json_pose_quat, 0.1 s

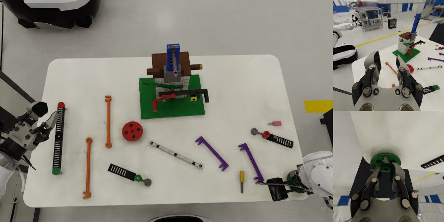R 268 -409 39, 2 -26 -97, 99 12 -1, 21. L 469 356 281, 80 -59 -3, -59 -80 0, 41. Camera 186 53 897, 39 -2 -92, -6 -100 0
{"right": {"position": [0.268, -0.409, 0.039], "rotation": [0.093, 0.658, 0.741, -0.090], "gripper": 0.021}, "left": {"position": [0.469, 0.356, 0.281], "rotation": [0.216, 0.682, -0.226, 0.661], "gripper": 0.041}}

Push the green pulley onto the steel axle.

{"right": {"position": [0.271, -0.407, 0.061], "rotation": [0.097, 0.659, 0.741, -0.085], "gripper": 0.000}, "left": {"gripper": 0.040}}
